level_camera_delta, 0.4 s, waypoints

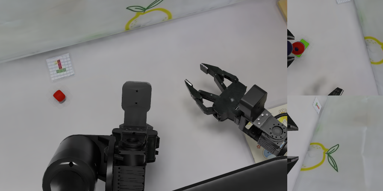R 123 804 202, -70 26 67, 69 0 72, 46. L -15 762 74, 2 92 38, 100 1 -6, 29. Camera 928, 0 98 19, 100 0 0

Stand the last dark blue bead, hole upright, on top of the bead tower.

R499500499500500500501 L500504512500500500471
